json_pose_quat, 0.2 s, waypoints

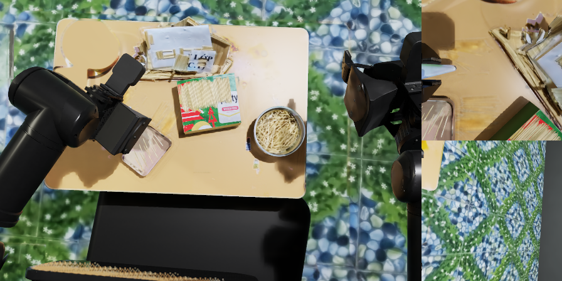R 457 -330 220, 80 13 -58, 15 -99 0, 105. L 322 175 50, 12 -9 -99, -54 -84 1, 20. Camera 190 -36 1012, 10 1 -100, 4 -100 0
{"right": {"position": [0.457, -0.330, 0.220], "rotation": [0.037, -0.887, -0.067, -0.456], "gripper": 0.105}, "left": {"position": [0.322, 0.175, 0.050], "rotation": [0.025, 0.957, -0.282, 0.068], "gripper": 0.020}}

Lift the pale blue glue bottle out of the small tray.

{"left": {"position": [0.328, 0.184, 0.049], "rotation": [0.018, 0.957, -0.283, 0.062], "gripper": 0.000}}
